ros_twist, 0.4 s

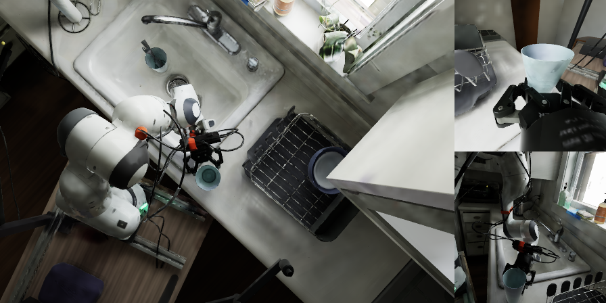R 209 -249 248, -71 -62 -34, -66 75 2, 70. Camera 274 -294 1629, 3 2 -100, 42 -91 0

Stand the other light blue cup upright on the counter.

twist: {linear: {x: -0.001, y: 0.000, z: -0.013}, angular: {x: 0.03, y: -0.01, z: 0.01}}
gripper: {position: 0.030}
